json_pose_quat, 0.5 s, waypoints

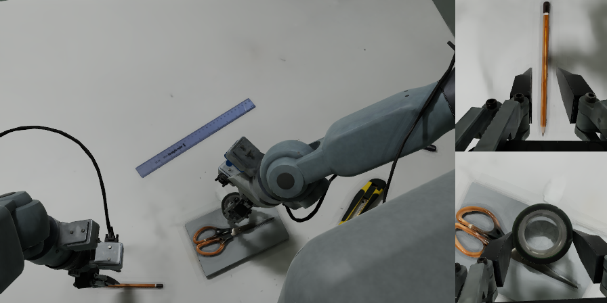R 395 0 60, 29 15 -94, 43 -90 -1, 57. L 367 271 58, -14 -31 -94, -91 42 0, 23. Camera 2 215 1124, 42 -21 -88, -44 -90 0
{"right": {"position": [0.395, 0.000, 0.060], "rotation": [0.041, -0.962, -0.215, -0.162], "gripper": 0.057}, "left": {"position": [0.367, 0.271, 0.058], "rotation": [0.146, 0.529, -0.831, 0.095], "gripper": 0.023}}

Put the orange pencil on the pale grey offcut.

{"right": {"position": [0.399, 0.007, 0.054], "rotation": [0.040, -0.962, -0.213, -0.169], "gripper": 0.045}, "left": {"position": [0.367, 0.277, 0.041], "rotation": [0.147, 0.522, -0.835, 0.093]}}
